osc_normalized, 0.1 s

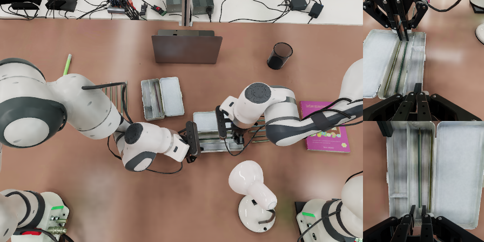R 317 -207 42, 0 0 -100, 99 12 0, 15. L 251 -66 40, 9 -66 -74, -99 -13 -1, 0. Camera -23 14 965, 39 0 -92, 3 -100 1

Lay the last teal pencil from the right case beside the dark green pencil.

[-0.002, 0.000, -0.013, 0.000, 0.000, 0.000, 0.69, 0.000, 0.000, 0.000, 0.000, 0.000, 0.000, 0.99]
